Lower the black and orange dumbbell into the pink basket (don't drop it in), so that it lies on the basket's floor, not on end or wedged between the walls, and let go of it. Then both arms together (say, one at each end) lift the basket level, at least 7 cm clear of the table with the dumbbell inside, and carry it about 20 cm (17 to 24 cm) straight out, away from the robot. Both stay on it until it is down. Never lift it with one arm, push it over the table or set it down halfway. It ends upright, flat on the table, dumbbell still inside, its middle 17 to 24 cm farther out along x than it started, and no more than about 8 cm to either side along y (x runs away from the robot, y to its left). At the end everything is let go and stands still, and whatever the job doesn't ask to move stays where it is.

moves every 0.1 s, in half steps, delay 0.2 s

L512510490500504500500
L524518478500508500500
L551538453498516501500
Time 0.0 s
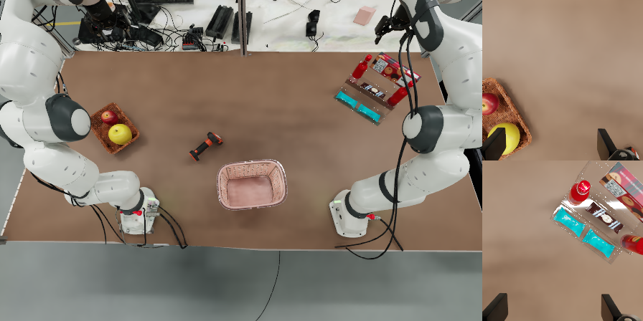C570 R642673434504600496600496495088e634630320 L372677444502600506598497520089e369630322

L574550431501524502500
L596564405501530502500
L605572387503534501500
L608578376504536502500
L605582372504536502500
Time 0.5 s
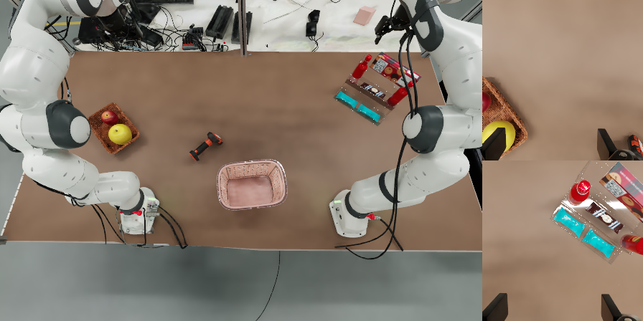C570 R642673434504600496600496495088e634630320 L385686435501600503600498506089e371628315

L603584372504534502500
L599586374503532501500
L595590379504532500500
L593592383504532500500
L591596386504534500500
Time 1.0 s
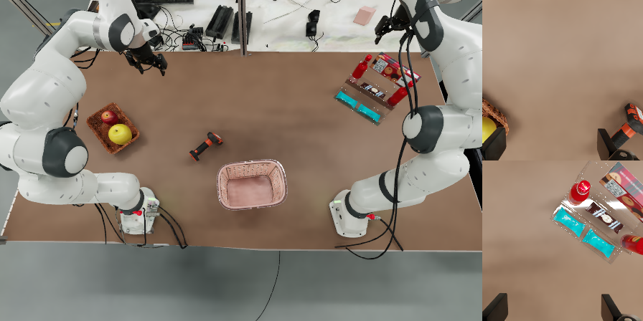C570 R642673434504600496600496495088e634630320 L405700417500600501599500487089e375626300

L590600389504534500500
L587604396504536500500
L585608400504536500500
L582612406502538499500
L578616411502540499500
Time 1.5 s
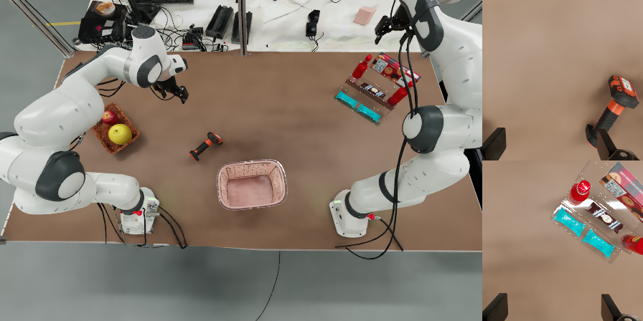C570 R642673434504600496600496495088e634630320 L426722396499600501593501464089e376626290

L574624419501542497500
L571632426501544497500
L562632438498542497500
L556628450498538497500
L540602467498532497500
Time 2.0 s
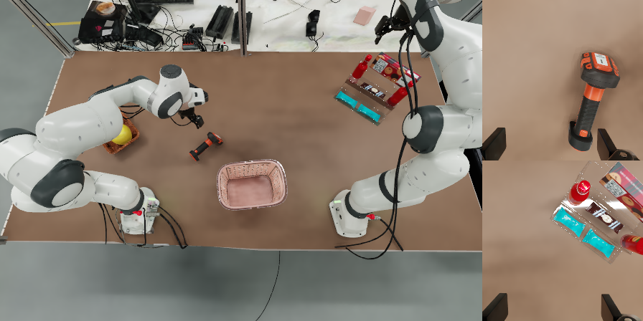C570 R642673434504600496600496495088e634630320 L440745380499600501581502441089e378626292

L529578482499526498500
L516546495500518500500
L510520501503512501500
L507506503503508501500
L505498504504506500500
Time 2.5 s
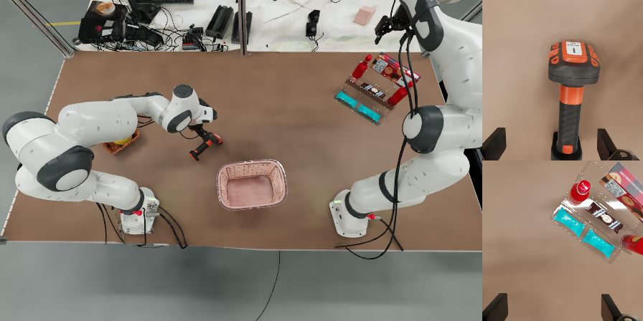C570 R642673434504600496600496495088e634630320 L445760375500600498572499431089e381626301

L505496504504506500500
L505496504504504500500
L504496502504504500500
L504496502
L504496502
L504496502
L504496502
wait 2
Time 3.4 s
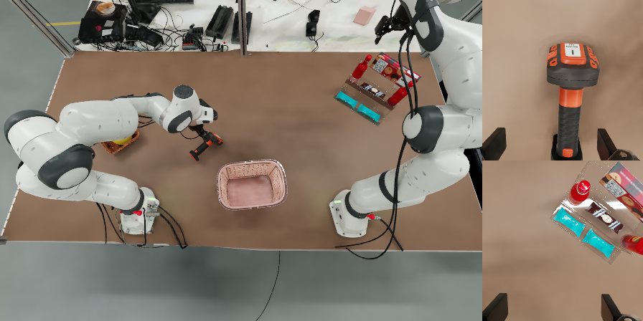C570 R642673434504600496600496495088e634630320 L446760376501600499572499430089e381626302

hold
hold
L496500500
L496500500
L497500499
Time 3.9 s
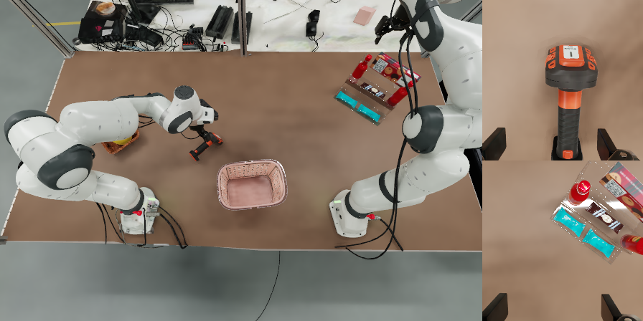C570 R642673434504600496600496495088e634630320 L446760376500600500571500429089e381627302

L496500498
L496500498
L496500498
L496500498
L496500498
L497498499
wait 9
L507516493498502501500
L516530487
L524560485498506501500
L532588484
L530610488
L527622490
L523608495493496497500
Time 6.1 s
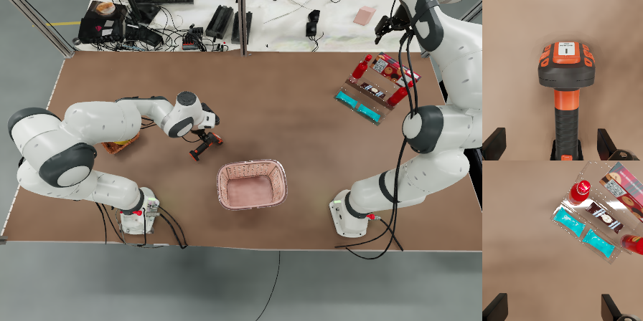C570 R642673434504600496600496495088e634630320 L447767374499600503567503426089e383627307

L521592499493494497500
L517562504495494496460
L516536506496494498460
L517518508499494498460
L517508508499494498460
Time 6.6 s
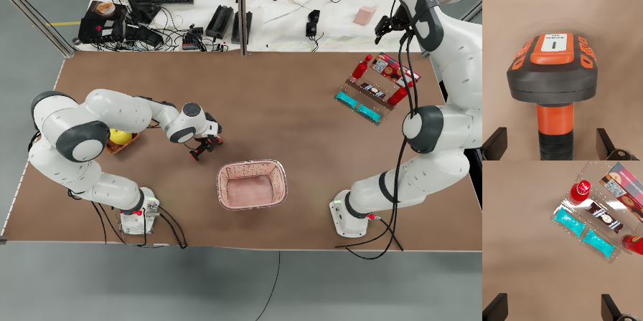C570 R642673434504600496600496495088e634630320 L448782372499600500567501426076e385631320

L517506508499494498460
L517506508499496498460
L517506508499494498460
L514506507499494498465
L514508507499494498471
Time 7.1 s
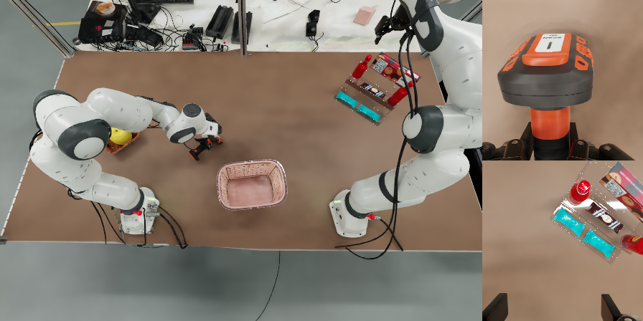C570 R642673434504600496600496495088e634630320 L448782372499600501567501426030e386631321

L514508507499494498471
L514508507499494498471
L514508507
L514508507
L514508507
L514508507
L514488507
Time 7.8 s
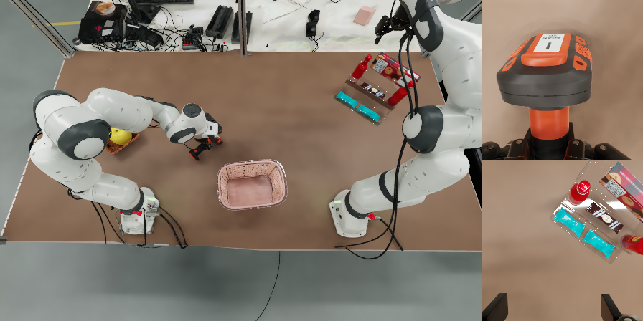C570 R642673434504600496600496495088e634630320 L448782372499600501568501426030e386631321

L512470507
L508428505
L503390501
L494346499499510503490
L486316497502520503490
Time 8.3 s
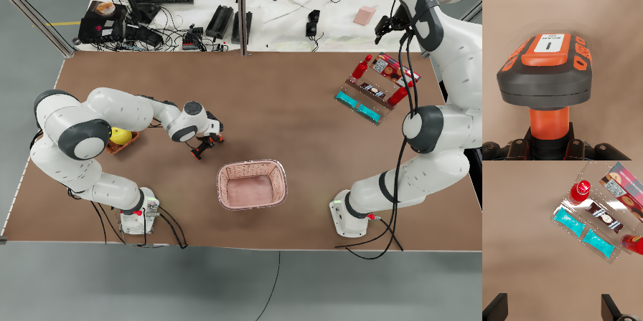C570 R642673434504600496600496495088e634630320 L452778373501600499570498429030e385630317

L486302490502526503490
L493300478502528503490
L514312455501532502490
L534324435499536498490
L561356410496538498490
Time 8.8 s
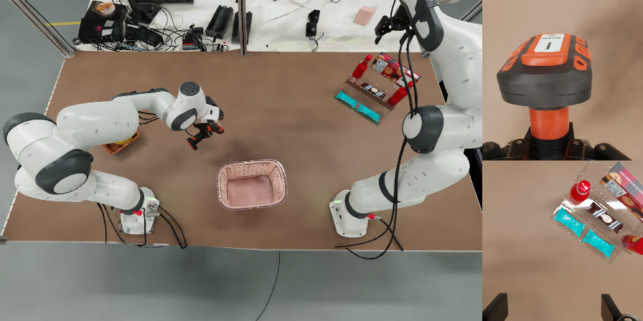C570 R642673434504600496600496495088e634630320 L453746374499600501561502421030e380626296

L582382395494538499490
L599420381494536499490
L611448373493534500490
L617472367493532500490
L619486368491528501490
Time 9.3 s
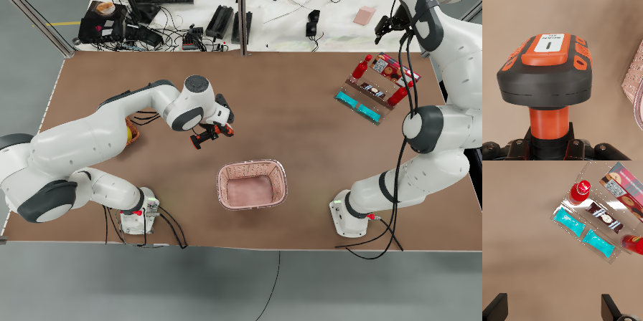C570 R642673434504600496600496495088e634630320 L468725358500600504542504409030e377627284

L622494369488524500490
L625498374489524502490
L626498378491524504490
L628498381491524504490
L619496392491522504490
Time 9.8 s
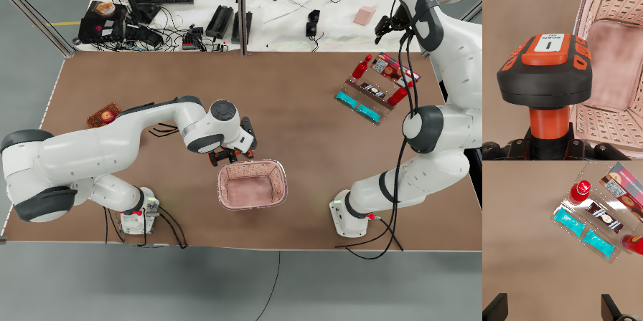C570 R642673434504600496600496495088e634630320 L490724333501600504526504404030e381627288

L611496402491520504490
L585496426491516504490
L567496445491512504490
L539494468491508504490
L519492485492504505490
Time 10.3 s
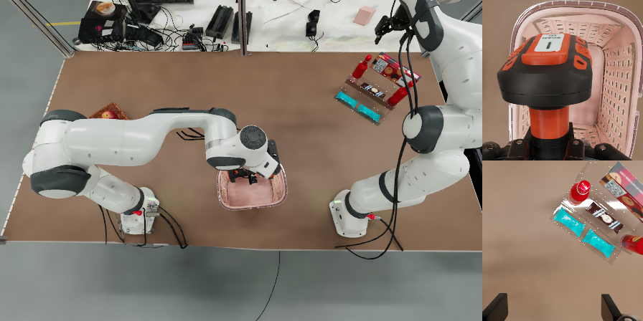C570 R642673434504600496600496495088e634630320 L509724316502600503514503401030e390628301

L506490494494502506490
L500488496
L498486494
L497486492
L497488492
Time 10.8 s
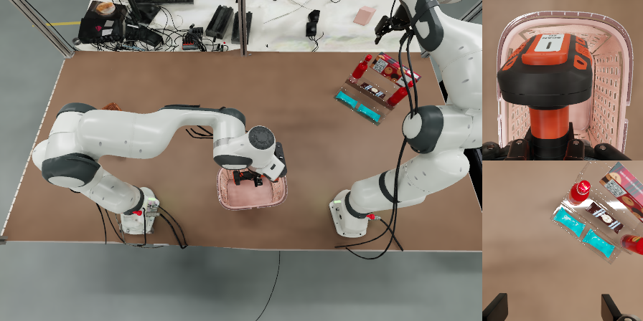C570 R642673434504600496600496495088e634630320 L512725315501600500514500401030e394630307

L497488492
L496488493
L496488493
L496488493
L496488493
L496490493
L498490494
L501494497
hold
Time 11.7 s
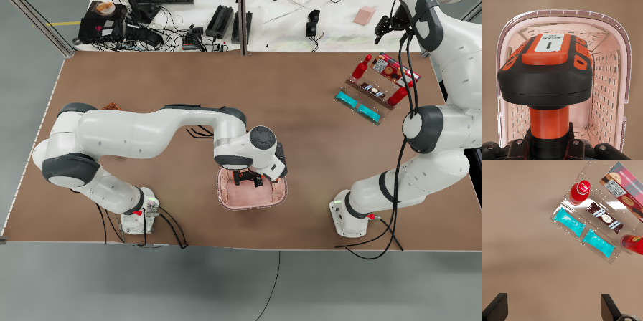C570 R642673434504600496600496495088e634630320 L512724314500600500513500401030e394630307

hold
hold
hold
hold
hold
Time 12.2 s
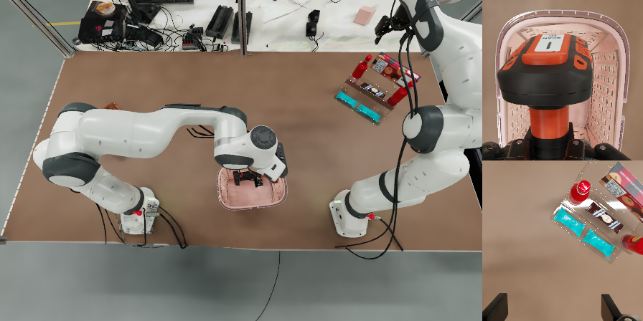C570 R642673434504600496600496495088e634630320 L512723314500600500513500401030e394630307

hold
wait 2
L492518498
L487538494500502500490
L479578490
L475614487501504497490
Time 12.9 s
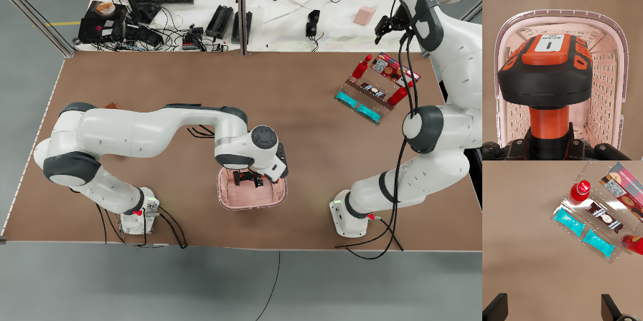C570 R642673434504600496600496495088e634630320 L511724313499600499513500401030e395631308

L479642490
L484658494
L491662494
L498664494
L502664492
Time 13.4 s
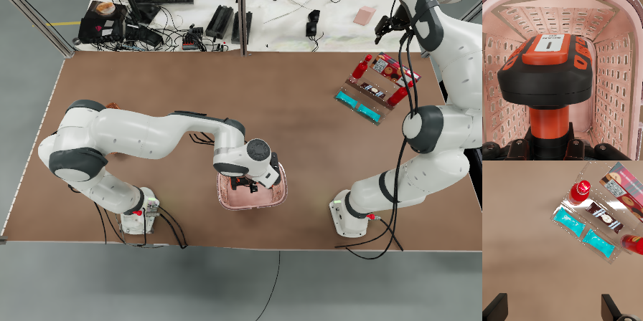C570 R642673434504600496600496495088e634630320 L508746313498600501510501401030e399633313

L503660491
L502638489
L502616489
L502584489
L503558493
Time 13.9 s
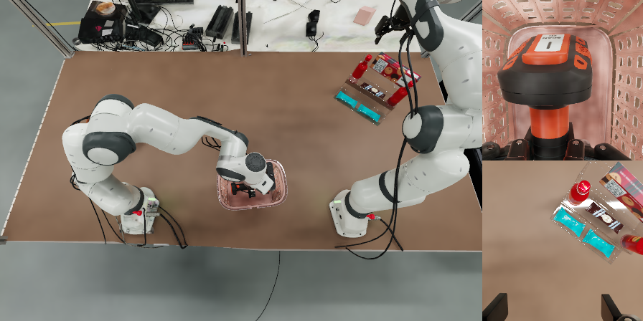C570 R642673434504600496600496495088e634630320 L508773313498600499510500401030e409641324

R489506486 L504542495
R478510474 L505534497
R454520444500498500500 L505524497
R435528418 L505520497
R414536389503498501500 L505520497501500497533
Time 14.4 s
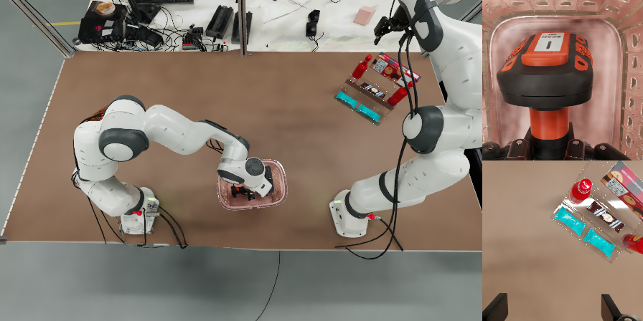C570 R640675433503600495600496495088e633630317 L507781312498600499511500401030e413646327

R404542367504498500500 L503520498501500497533
R401548354506496501500 L503520498501500497533
R401554347507496500500 L502518496500500496524
R404558348507498500500 L501514494500500496515
R404560348507498500500 L501510494501500497505
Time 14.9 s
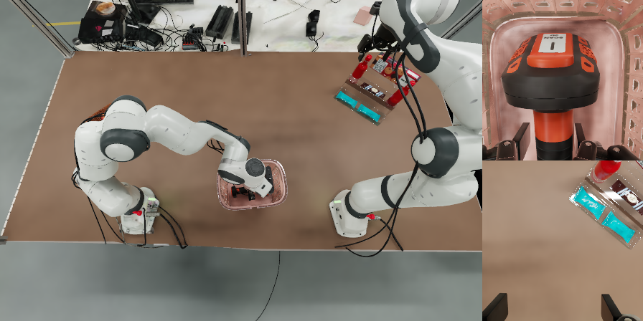C570 R623680416503600495600497499088e633627302 L508782312498600500511500401052e414646327

R403560351507498503500 L500488496
R403558353507500503500 L498466494
R403558358507500503500 L496422493
R404558359507500503500 L488380496
R405560364508500505500 L479358501503484501500
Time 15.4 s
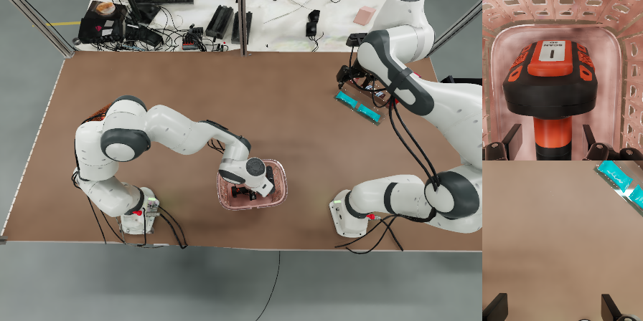C570 R602690389504600495600496502088e635628277 L510779312500600499511499401062e412645326

R406562366508500505500 L473350506504468500500
R410564368508500505500 L460366504504444502500
R411566370506500506500 L451384501504422502500
R413570373505500504500 L436404501504408502500
R413572377505500504500 L425418498504402502500
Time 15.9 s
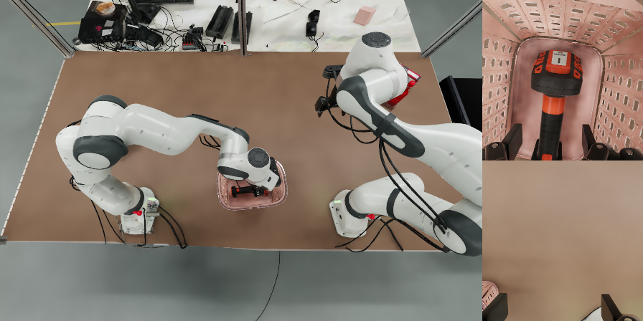C570 R582701364503600496600497506088e639633261 L511754311500600498534498406062e402636317

R414576382507500503500 L408436498504400502500
R415578383508500505500 L393450500506398501500
R416584385508500505473 L377466501506396501500
R418586388505500504473 L363476503508396502500
R420592392505500504476 L352484507510394501500
